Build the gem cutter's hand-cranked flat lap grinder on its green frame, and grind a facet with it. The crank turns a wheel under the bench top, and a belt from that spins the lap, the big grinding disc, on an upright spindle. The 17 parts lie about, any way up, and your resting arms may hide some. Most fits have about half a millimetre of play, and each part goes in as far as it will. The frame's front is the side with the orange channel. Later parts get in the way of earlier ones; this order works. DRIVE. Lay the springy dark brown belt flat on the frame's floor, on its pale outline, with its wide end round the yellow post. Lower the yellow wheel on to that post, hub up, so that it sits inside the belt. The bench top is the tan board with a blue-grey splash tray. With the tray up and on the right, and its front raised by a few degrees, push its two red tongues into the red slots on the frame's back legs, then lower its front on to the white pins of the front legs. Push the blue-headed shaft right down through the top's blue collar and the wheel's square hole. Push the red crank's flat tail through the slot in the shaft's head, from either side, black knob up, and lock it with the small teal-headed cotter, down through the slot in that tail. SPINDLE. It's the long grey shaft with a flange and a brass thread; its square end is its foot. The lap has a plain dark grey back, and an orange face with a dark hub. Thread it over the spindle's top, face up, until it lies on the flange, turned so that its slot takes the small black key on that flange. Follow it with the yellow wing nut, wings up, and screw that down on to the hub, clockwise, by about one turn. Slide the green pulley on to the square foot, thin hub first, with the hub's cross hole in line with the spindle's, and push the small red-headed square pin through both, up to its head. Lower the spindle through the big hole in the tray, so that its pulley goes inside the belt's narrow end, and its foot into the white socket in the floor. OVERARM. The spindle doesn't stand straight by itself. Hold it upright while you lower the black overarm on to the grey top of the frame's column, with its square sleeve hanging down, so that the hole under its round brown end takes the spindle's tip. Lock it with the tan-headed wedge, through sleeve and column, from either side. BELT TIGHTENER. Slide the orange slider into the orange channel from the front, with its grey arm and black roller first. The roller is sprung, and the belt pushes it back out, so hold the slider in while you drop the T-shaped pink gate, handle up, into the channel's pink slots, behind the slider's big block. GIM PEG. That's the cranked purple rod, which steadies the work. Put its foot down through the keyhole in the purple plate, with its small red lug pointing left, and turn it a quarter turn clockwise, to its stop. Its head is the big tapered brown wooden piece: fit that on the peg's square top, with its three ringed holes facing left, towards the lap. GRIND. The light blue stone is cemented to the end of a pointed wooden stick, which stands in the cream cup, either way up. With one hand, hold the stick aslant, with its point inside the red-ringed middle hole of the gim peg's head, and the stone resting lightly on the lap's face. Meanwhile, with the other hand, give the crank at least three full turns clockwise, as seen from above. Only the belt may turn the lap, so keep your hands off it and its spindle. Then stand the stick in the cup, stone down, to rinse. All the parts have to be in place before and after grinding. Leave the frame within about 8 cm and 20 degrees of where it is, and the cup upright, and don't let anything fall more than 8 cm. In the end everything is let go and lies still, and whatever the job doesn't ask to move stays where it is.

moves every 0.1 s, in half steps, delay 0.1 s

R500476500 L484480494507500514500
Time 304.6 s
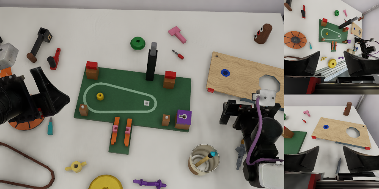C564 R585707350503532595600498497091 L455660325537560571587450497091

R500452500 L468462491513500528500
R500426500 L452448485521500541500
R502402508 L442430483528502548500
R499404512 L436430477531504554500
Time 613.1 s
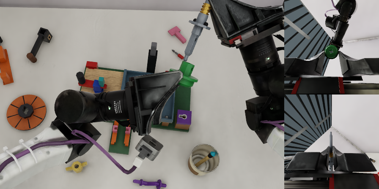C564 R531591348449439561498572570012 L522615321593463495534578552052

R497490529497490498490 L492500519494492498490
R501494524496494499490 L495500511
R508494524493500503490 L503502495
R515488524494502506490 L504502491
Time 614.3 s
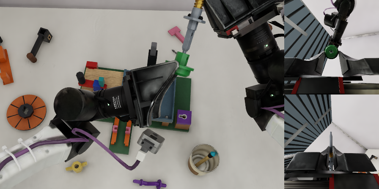C564 R529590351442442558494573568012 L520614325592462502532580551052

R508496503 L503502492
L502502494
L502502494
R497504498 L501502496
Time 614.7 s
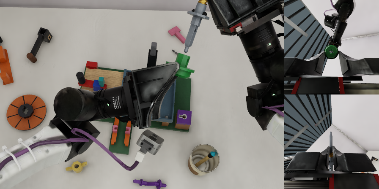C564 R530589352445441559494573568012 L521614324593462501532580551052

R496504499
R496506499
R496506499
R494508501
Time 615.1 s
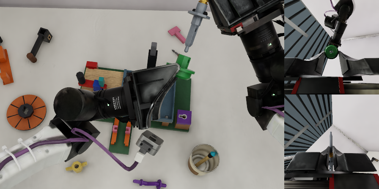C564 R530589351445440558494573569012 L521614324593462500532580551052

R496508502
R497508501
R499508502
R496508502
R497506501
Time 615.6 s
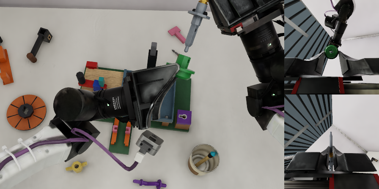C564 R530589351445440558495572569012 L521614324593462500533579551052

R494510498496498499490
R493512496492498497490
R493512496492498497490
R495512497492500497490
R495510497494498498490
R496508495494498498490
R496508495
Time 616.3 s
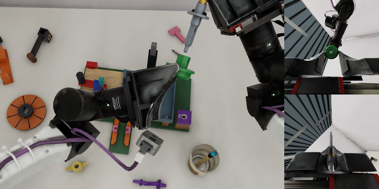C564 R530590352445441559496573568012 L521614324593462500533579551052

R496508495
R497506493
R498500492
R500496493
R502494494
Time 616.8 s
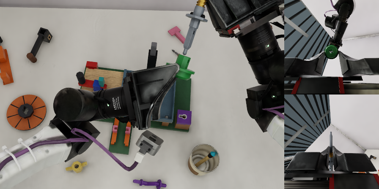C564 R530591351444443560496575566012 L521614324593462500532579551052

hold
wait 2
R497502498
R493504496499496497490
R491508496
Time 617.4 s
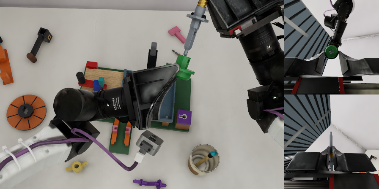C564 R530590351444443560496575567012 L521614324593462500532579551052

R492508494499496497490
R493506496
R495504497
R498500496
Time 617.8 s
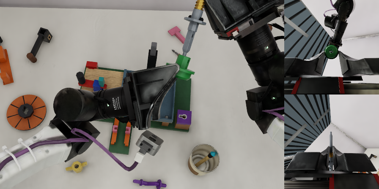C564 R528592350442444559495575566012 L521614324593462500532579551052

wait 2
R499502494
R499506490
R500508486503502502490
R501506484506504502490
R503498488508504503490
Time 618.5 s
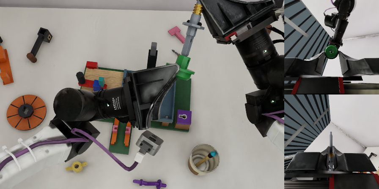C564 R528594349441445560495576565012 L521615324593462500532579551052

R506492492508504503490
R502490494508502503490
R502490494506502502490
R502490494506502502490
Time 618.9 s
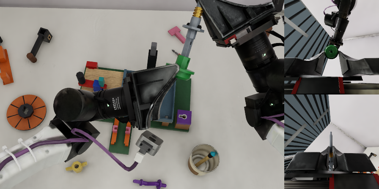C564 R528594349442445560495576565012 L521615324593462500532580551052

R502490494506502502490
R502492494506502502490
R501492496
R502494497
R501496498
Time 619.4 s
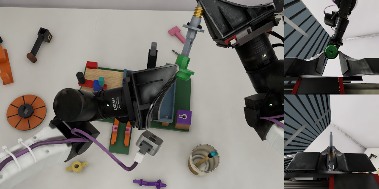C564 R528593348443443559495574567012 L521615324593462500532579552052

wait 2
R498502496
R496506492
R495508489
R494510487501500498490
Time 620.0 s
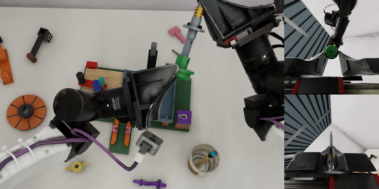C564 R529593348445442560496574567012 L521614324593462500532579552052

R491510484
R489512481502498497490
R487512484502496497490
R484512484501494496490
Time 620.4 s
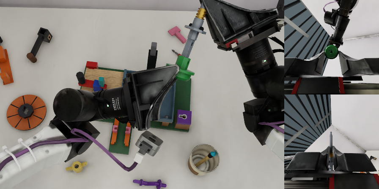C564 R530593347448441561497573568012 L521615324593462499533579552052

R482512488500490493490 L499498504
R481512489500490493490 L499498504
R479512488500490493490 L499500504
R479512488500490493490 L499500504
R481512489500490493490 L499498504
R481512489499490494490 L499498504
R486508496499490494490 L499498504
R494502501500492493490 L499498504
R493502500500492493490 L499498504
R493502500500492493490 L499498504
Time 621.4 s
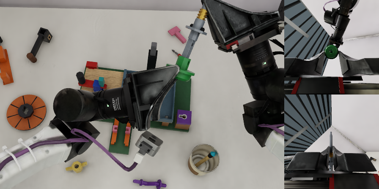C564 R531593347449440561498572569012 L521615323593463499533579552052

R493500500499492494490 L499498504
R493500500499492494490 L499498504
R493500500499492494490 L499498504
R493500500499492494490 L499498504
R493500500499492494490 L498496503
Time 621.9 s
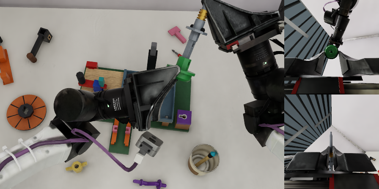C564 R531594347448440561498572569012 L521615323593463499532580551052

R493498500499494497490 L498494503
R493498500 L497494505
R494498501 L495494504
R494502501 L497496505
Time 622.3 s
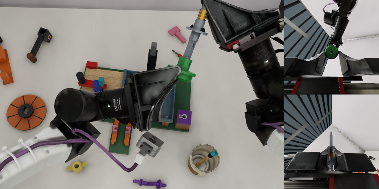C564 R530593346446441560498572569012 L521615323593463499532580551052

R496504502 L497498505
R496502502 L497498505
R496502502 L497498505
R492504497498496499490 L497498505
R490504493499494497490 L497498505
R488508492499494497490 L497498505
R487510491501492496490 L497498505
R487510491501492496490 L497498505
R487508491501492496490 L497498505
R487508491501494496490 L497498505
R487510491499494497490 L497498505
R487510491499494497490 L497498505
R487510491499494497490 L497498505
R487508491501494496490 L497498505
R487510491501494496490 L497498505
R492506494499494497490 L497498505
R496506499498496499490 L497498505
R499504502 L497498505
R497504501 L497498505
L497498505
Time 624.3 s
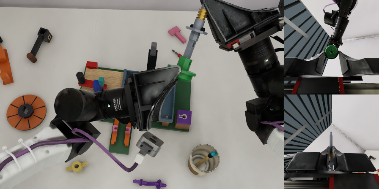C564 R530593347445441559497572569012 L521615323593463499532580551052

L495498504
L496498502
L496498502
L495498504
L495498504
L495498504
R495504497 L495498504
R492504494499496497490 L495498504
R490508493 L495498504
R489510491499494497490 L495498504
R489508491 L495498504
R489510491 L495498504
R489510491 L496498502
R489508491 L495498504
R489508491 L495498504
R489510491 L495498504
R489510491 L495498504
R489508491 L495496504
R492510494498498499490 L495498504
R495512497 L495498504
R495512497 L495498504
R495512497 L495498504
R495512497 L495498504
R495512497 L496498502
R495512497 L495498504
R495512497 L495498504
R495512497 L495498504
R495512497 L495498504
R493512496 L495498504
R493512496 L496498502
R493510496 L496498502
R493512496 L495498504
R493510496 L495498504
R493510496 L495498504
R493512496 L496498502
R493510496 L496498502
R493512496 L495498504
R493510496 L495498504
R497508498 L495498504
R498506499 L495498504
R499508502500498500490 L496498502
R500510500 L495498504
R500514500 L495498504
R500514500501500498490 L496496502
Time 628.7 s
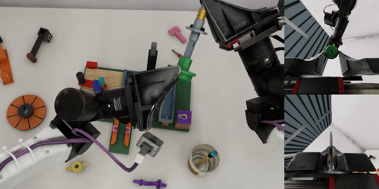C564 R530593347444442559497573569012 L521615323593463499532580551052

R500514500 L496496502
R500514500 L495496504
R500514500 L495496504
R500514500 L496496502
R500514500 L496496502
R500514500 L496496502
R500514500 L496496502
R500514500 L495496504
R502504504 L496496502
R503494507 L496496502
R503494507 L496496502
R503494507 L496496502
R506496506 L496496502
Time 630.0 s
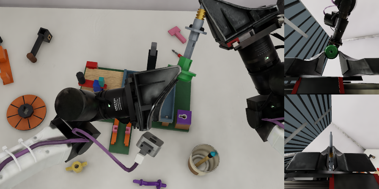C564 R529593347442442558497572569012 L522615323593463499532580551052

R508496506 L496496502
R508496506501506503490 L496496502
R508496506501506503490 L496496502
R507496507501506503490 L496496502
R507498507 L496496502
R508498506 L496496502
R508498506 L496496502
R507498504 L496496502
R507498504 L497498501
R507498504 L497498501
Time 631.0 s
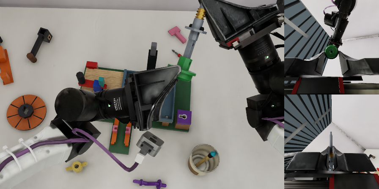C564 R529593347442442558497572569012 L521615324593463499532580551052

R505498503
R503498502
hold
L501502496
